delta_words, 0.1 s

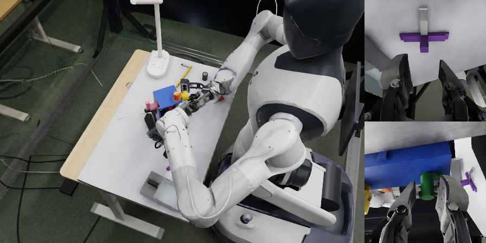R 2 1121 777, -80 1 -60, 10 99 -12, 27. L -27 1169 580, 2 100 -2, 75 0 67, 37. Camera 1244, 0 84 54, 100 0 0

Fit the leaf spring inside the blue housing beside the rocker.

R tipaway 0 open 1 L left 1 down 8 tipaway 0 close 7
